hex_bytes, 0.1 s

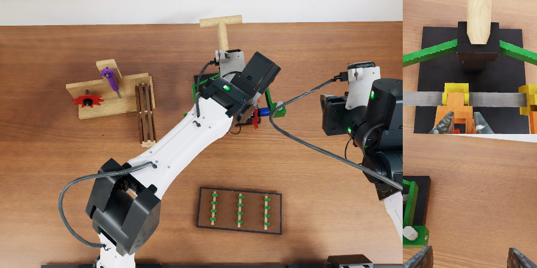R 262 612 323, -8 60 80, 99 -1 10, 46. L 50 705 397, -5 78 62, 99 -2 11, 11. Camera 881, -2 93 37, 100 2 0

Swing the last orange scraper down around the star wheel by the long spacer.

8008008008008008007EB7F480081380880B806E25
